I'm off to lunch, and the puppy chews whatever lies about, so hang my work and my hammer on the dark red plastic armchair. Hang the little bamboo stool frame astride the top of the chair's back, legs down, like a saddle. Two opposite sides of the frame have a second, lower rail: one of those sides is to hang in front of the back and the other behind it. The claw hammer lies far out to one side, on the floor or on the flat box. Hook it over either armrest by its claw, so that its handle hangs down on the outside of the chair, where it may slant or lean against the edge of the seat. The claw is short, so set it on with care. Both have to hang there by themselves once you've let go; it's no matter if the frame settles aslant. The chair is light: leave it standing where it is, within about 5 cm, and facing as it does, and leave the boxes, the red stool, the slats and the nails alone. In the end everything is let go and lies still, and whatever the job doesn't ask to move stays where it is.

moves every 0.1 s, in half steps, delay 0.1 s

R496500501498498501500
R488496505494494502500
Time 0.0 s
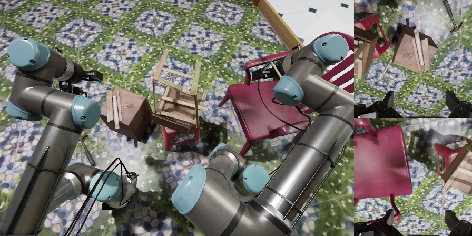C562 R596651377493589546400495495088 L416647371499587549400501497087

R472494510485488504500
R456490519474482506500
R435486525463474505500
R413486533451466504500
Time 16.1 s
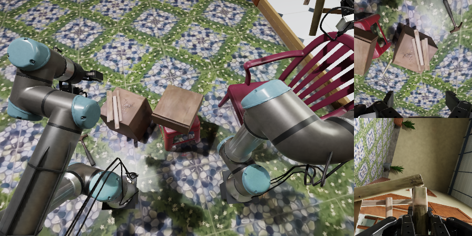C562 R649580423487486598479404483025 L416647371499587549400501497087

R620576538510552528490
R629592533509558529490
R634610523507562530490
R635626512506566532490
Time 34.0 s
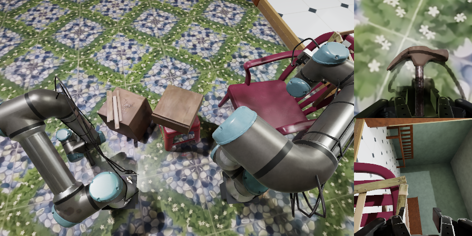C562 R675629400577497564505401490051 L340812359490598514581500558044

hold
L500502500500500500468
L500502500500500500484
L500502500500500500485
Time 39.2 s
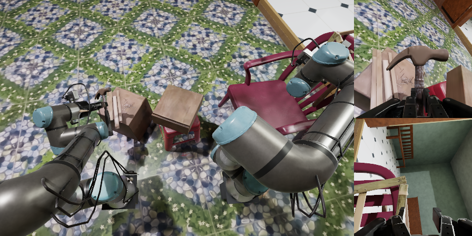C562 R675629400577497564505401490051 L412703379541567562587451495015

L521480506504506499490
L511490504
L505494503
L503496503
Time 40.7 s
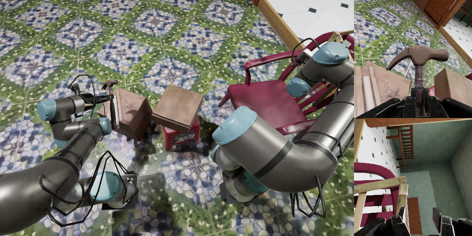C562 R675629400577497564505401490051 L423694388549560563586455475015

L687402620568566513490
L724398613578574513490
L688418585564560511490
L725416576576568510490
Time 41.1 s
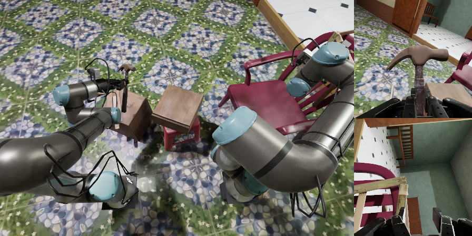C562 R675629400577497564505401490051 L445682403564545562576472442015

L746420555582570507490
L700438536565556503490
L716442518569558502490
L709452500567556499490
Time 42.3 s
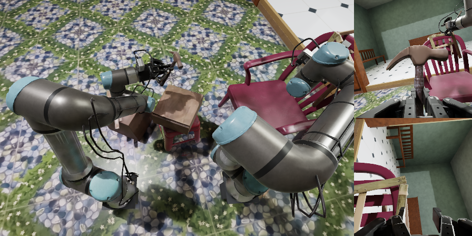C562 R675629400577497564505401490051 L500667410591514538535524409015

hold
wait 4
R497502503501498502500
R484504508505492506500
R463510515512482514500
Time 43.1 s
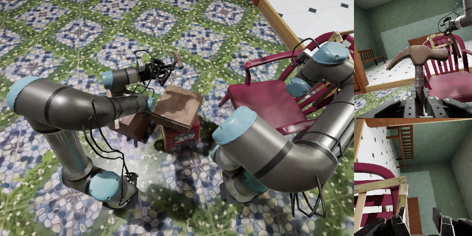C562 R675629400577497564505401490051 L501667410591514538534524409015

R437516524519472523500
R406522531525460534500
R378528534532450544500
R349534535535442554500
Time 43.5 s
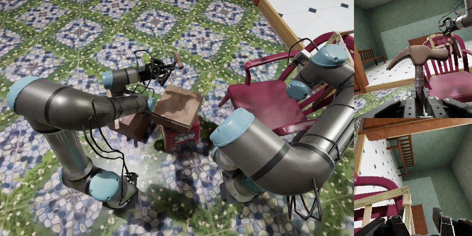C562 R668631403570499572515402484051 L501667410591514538534524409015

R324538532535434564500
R303542526535430573500
R285546518531428581500
R275546505528426586500
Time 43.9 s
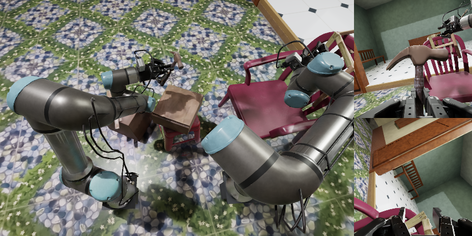C562 R649635408548501587543413478051 L500667410591514538534524409015

R271546494522428589500
R274542482516430588500
R284538472510434583500
R303534467504440577500
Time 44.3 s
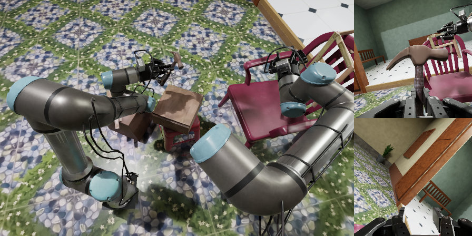C562 R622641408519504598576437488051 L500667410591514538534524409015

R327530462501448567500
R358524465499456555500
R398516471498468541500
R434510480499480527500
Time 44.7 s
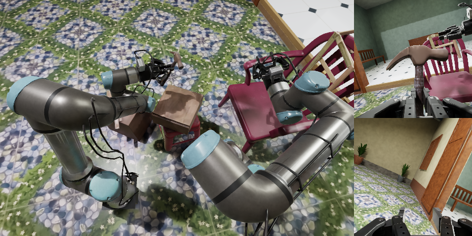C562 R600644404495504600592461507051 L500667410591514538534524409015

R461506488498488517500
R482504494499494508500
R492502496
R496502498
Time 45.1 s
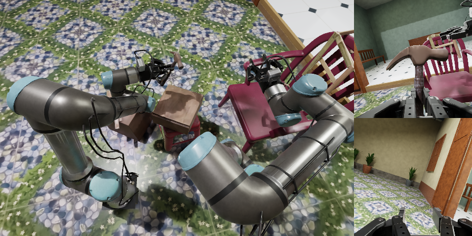C562 R594645402488504599594470513051 L500667410591514538534524409015

hold
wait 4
R493500504498496504500
R469506513494484515500
R430512525487466534500
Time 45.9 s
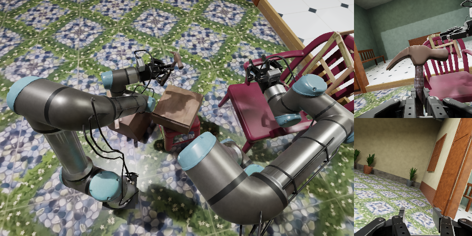C562 R593645402487504599595471514051 L500667410591514538534524409015

R383518535476444556500
R339524538464422579500
R298526533451402598500
R270528520436386611500
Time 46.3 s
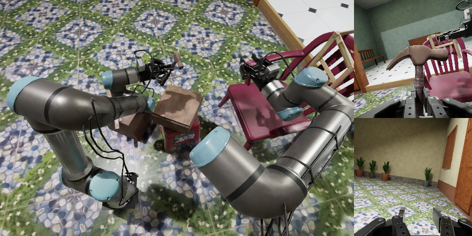C562 R581647405465507594593492535051 L500667410591514538534524409015

R255526504421376621500
R254524484408368624500
R266520469398366621500
R286520459392368614500
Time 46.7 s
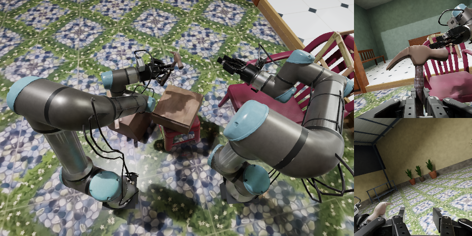C562 R552650407422503562556547568051 L500667410591514538534524409015

R314524455390372602500
R344526456395380590500
R373528463405394574500
R403528471421412558500
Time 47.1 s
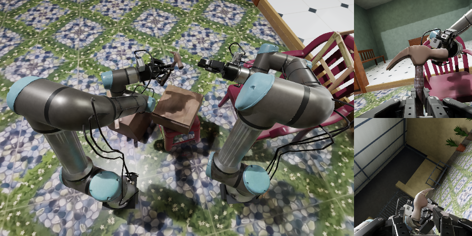C562 R530652402404483522497584555051 L500667410591514538534524409015

R432524481441434542500
R458518491462456526500
R478514495477474516500
R489508499488486507500
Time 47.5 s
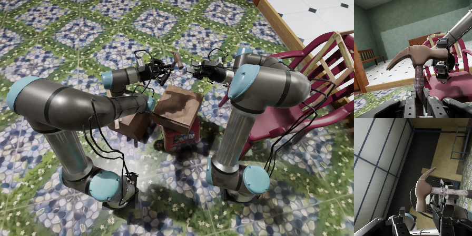C562 R519655399408462495462591518051 L500667410591514538534524409015

R494506499493494504500
R497504500
R498504501
hold
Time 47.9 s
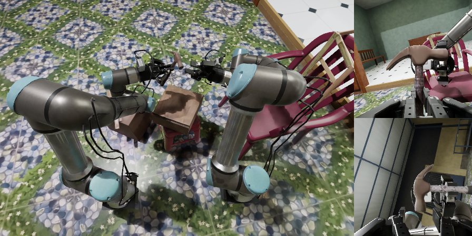C562 R518656398409460493459590514051 L500667410591514538534524409015

hold
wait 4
R491496502500500497500
R484494506498500494500
R477490506495500491500
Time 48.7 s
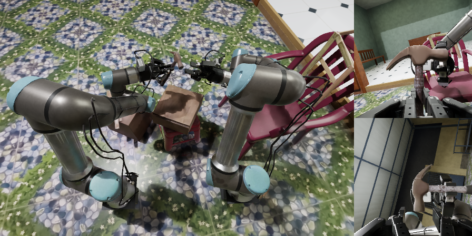C562 R518656399409460493459590512051 L500667410591514538534524409015

R472488507495500491500
R472486507497500490500
R478488505498500491500
R481488503498500494500
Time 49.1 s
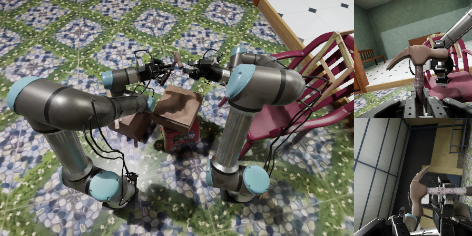C562 R515656400408462494462592510051 L500667410591514538534524409015

R482488500
R483488498
R482488497
R482488497
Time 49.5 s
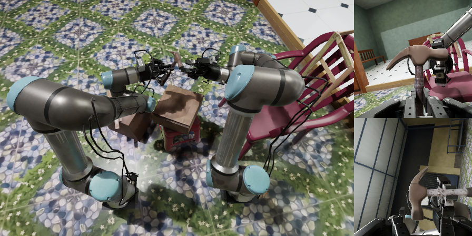C562 R513655400407465495464593509051 L500667410591514538534524409015

R485490497
R487490497
R489492499
R489492499
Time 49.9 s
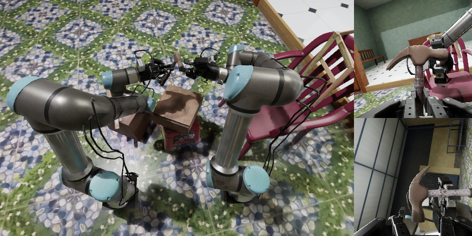C562 R511654400407465495464593509051 L500667410591514538534524409015

R489494499
R490494498
R492494499
R492496499
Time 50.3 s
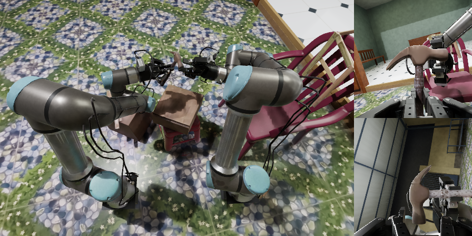C562 R509653400407465495464593509051 L500667410591514538534524409015

R492496499
R492496499
R492496499
R492496499
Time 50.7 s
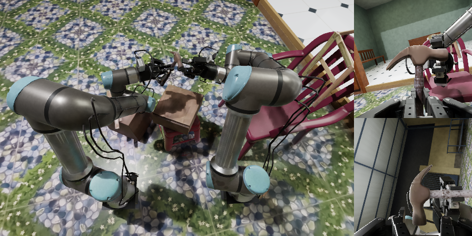C562 R508653400407465495464593509051 L500667410591514538534524409015

R493496501
R493496501
R493496501
R494498499500500500460
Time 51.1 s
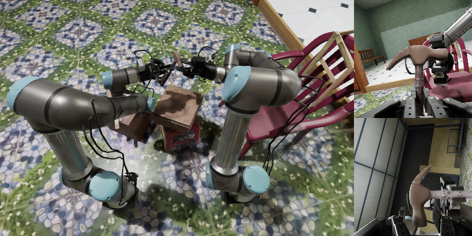C562 R508653400407465495464593509051 L500667410591514538534524409015

R494498499500500500460
R496498501502500499460
hold
R498498501502500499460
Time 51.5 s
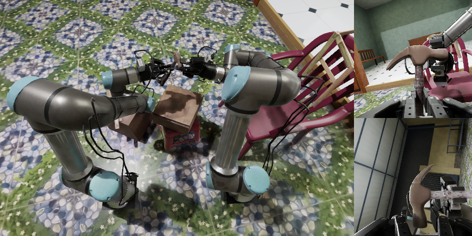C562 R507652399407465495465593509036 L500667410591514538534524409015

R500498500500500500473
R500500500500500500477
R500500500501500502477
R500500500501500502477
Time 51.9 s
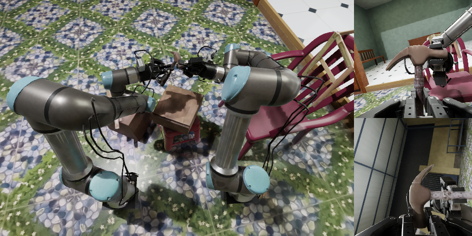C562 R507652400406465495465593510023 L501667410591514538534524409015

hold
L498500501500500500540
L497500500500500500540
L497500500500500500540
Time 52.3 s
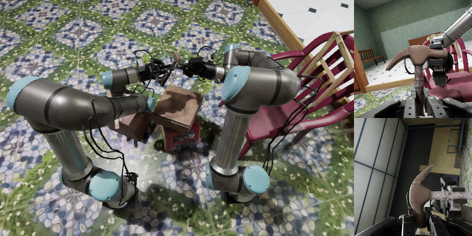C562 R507652400407465495464593510023 L501667410591514538534524409015

L497500500500500500540
L488498495500500500538
L480496491500500500523
L480498491500500500508
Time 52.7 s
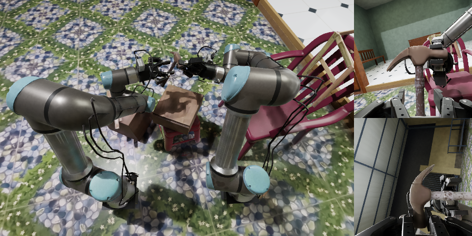C562 R507652400407464495464593510023 L500667410591514538534524409054

L475498489500500500506
L474498488
L471498487
L473498486
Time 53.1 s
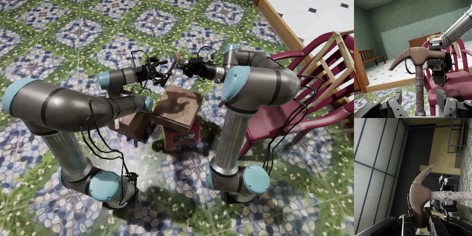C562 R507652400407464495464593510023 L497666408591513538534525409062

L458476481
L443454475
L451456479
L463464484
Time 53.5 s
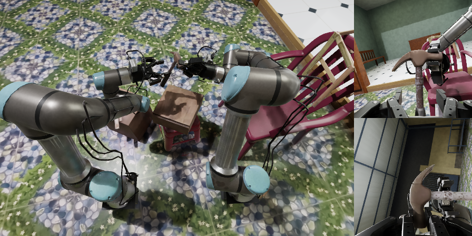C562 R507652400407464495464593510023 L493665407591513538534525409062

L478480490
L489490493
L495496497
hold
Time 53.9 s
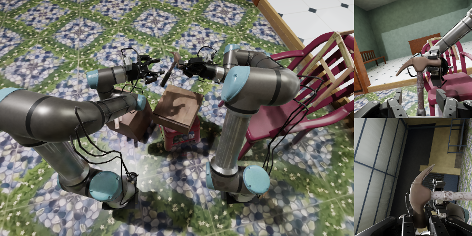C562 R507652400407465495464593510023 L489660405591513538534525409062

hold
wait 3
R506494498
R529484494503500503490
R561468488508500509490
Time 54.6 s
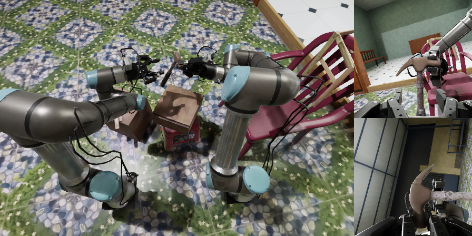C562 R507652400407465495464593510023 L488660405591513538534524409062

R602450475514500514490
R640436459520500517490
R676428434528496518490
R703430403533494514490
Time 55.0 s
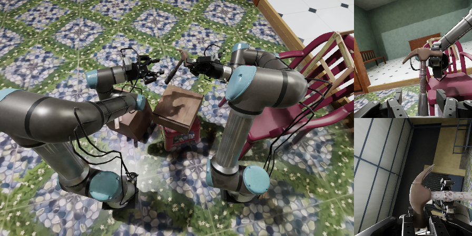C562 R518647397409460493460590515023 L488660405591513538534525409062

R723442371539488509490
R673462389531490503490
R678482364532486494490
R679508340534482482490
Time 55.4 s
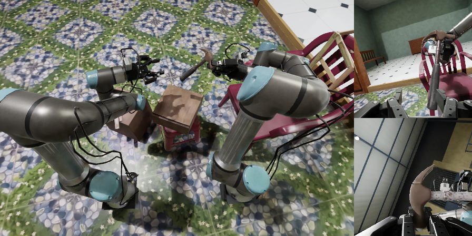C562 R542639385411457484454585526023 L488660405591513538534525409062

R693536307536478468490
R652538342527482470490
R654568325524480454490
R655596314517480439490
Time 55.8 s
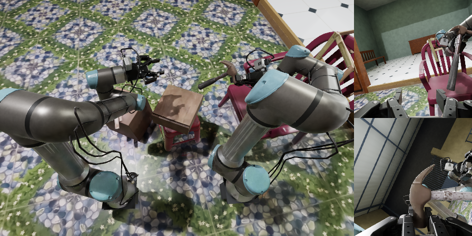C562 R561640368410466473458584534023 L488660405591513538534525409062

R620582350510484447490
R631606336505486431490
R641626325496490417490
R613604361495494431490
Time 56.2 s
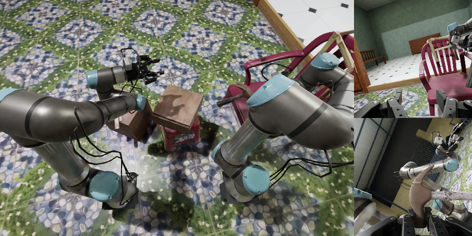C562 R578650348407488464474589537023 L488660405591513538534525409062

R627618347486498418490
R637622336476504408490
R653628318464510397490
R623600353468510418490
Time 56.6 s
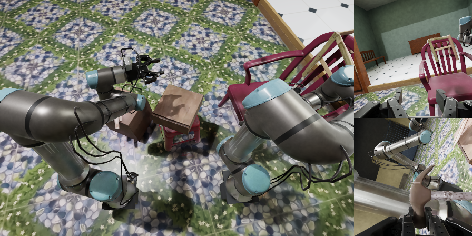C562 R595666326410522462509594533023 L488660405591513538534525409062

R623590348459514414490
R619576346455520415490
R618566339450524412490
R611552340448526416490
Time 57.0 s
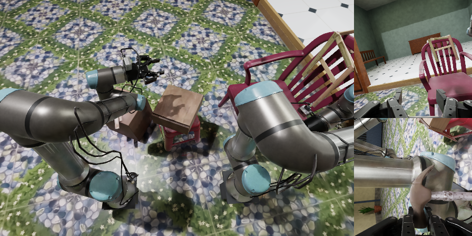C562 R611678307421547461544588517023 L488660405591513538534525409062

R596536352450526424490
R575522375456524438490
R552512407467520454490
R532506439478514471490
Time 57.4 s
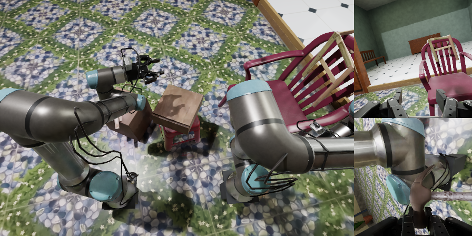C562 R623684290435562457571570495023 L488660405591513538534524409062

R517502465486508483490
R509502482494504492490
R504500492
R502500496
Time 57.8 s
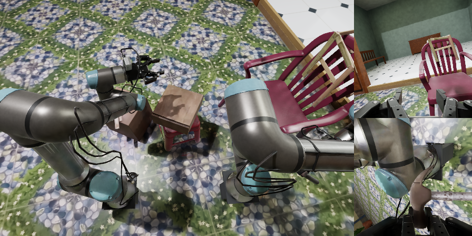C562 R626684284439565455577563487023 L488660405591513538534524409062

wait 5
R501500504503500503490
R510496515507502512490
R521492532516506526490
R538486552527510542490
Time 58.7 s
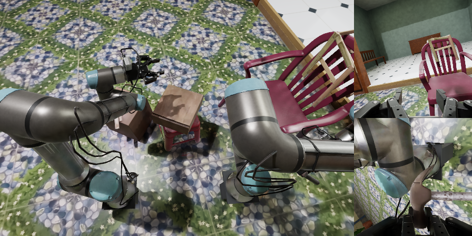C562 R626684284438565456576563487023 L488660405591513538534525409062

R556482573537516557490
R575478593548522570490
R597480610553528579490
R618482620556536583490
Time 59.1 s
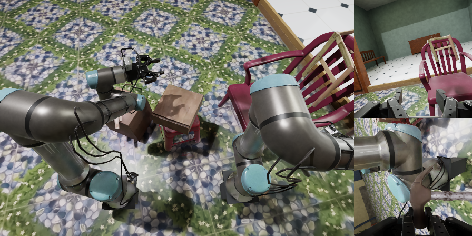C562 R632682292423555468560580493023 L488660405591513538534525409062

R636490626557542588490
R650502627556546586490
R658514624551548583490
R657526616544550575490
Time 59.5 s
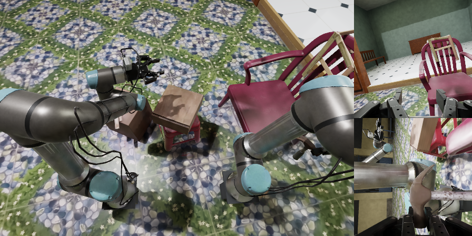C562 R645680305406533489533594505023 L488660405591513538534525409062

R647534601537546566490
R627536584529540554490
R597532563521530540490
R565524540513520525490
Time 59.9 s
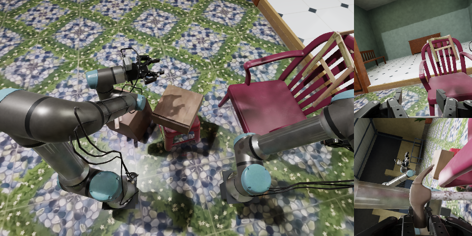C562 R665683319401501514504598520023 L488660405591513538534525409062

R538516523507512515490
R520510512504506507490
R511504507
R505502503
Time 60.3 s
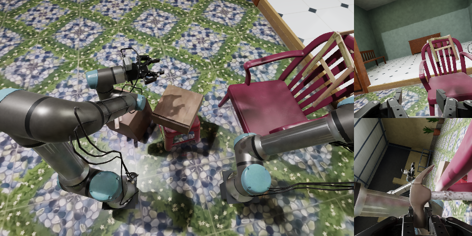C562 R670686323402493520498597524023 L488660405591513538534525409062

hold
hold
hold
hold
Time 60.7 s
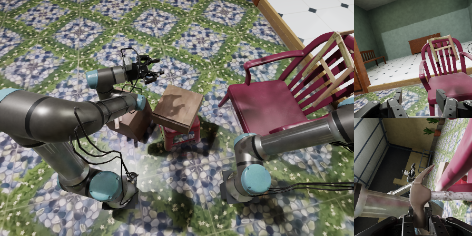C562 R671686323402492520497597524023 L488660405591513538534525409062

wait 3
R498502501
R500502503
R498504504
R499506506
R498506507
R498506507
R498506507
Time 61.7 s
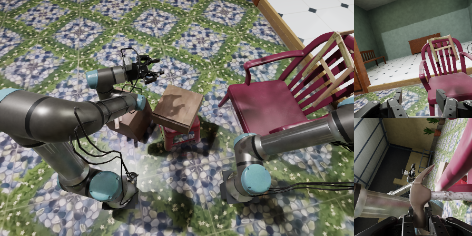C562 R671686324402492520497597524023 L488660405591513538534525409062

R499506506
R499506506
R499506506
R499506506
